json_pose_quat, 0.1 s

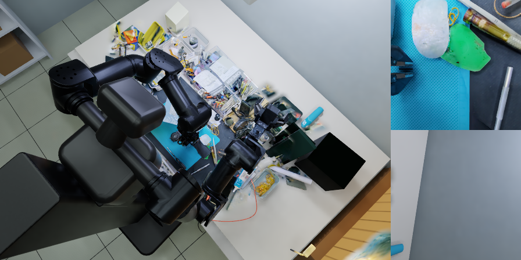R 563 -240 242, 95 12 -28, 13 -99 1, 107. L 225 -48 16, 0 0 -100, -100 6 0, 10. Camera 32 -283 1234, 21 20 -96, 70 -72 0
{"right": {"position": [0.563, -0.240, 0.242], "rotation": [0.036, -0.798, -0.052, -0.600], "gripper": 0.107}, "left": {"position": [0.225, -0.048, 0.016], "rotation": [0.002, -0.685, 0.729, 0.001], "gripper": 0.010}}

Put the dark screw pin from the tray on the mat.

{"left": {"position": [0.226, -0.048, 0.031], "rotation": [0.001, -0.685, 0.729, 0.000], "gripper": 0.017}}
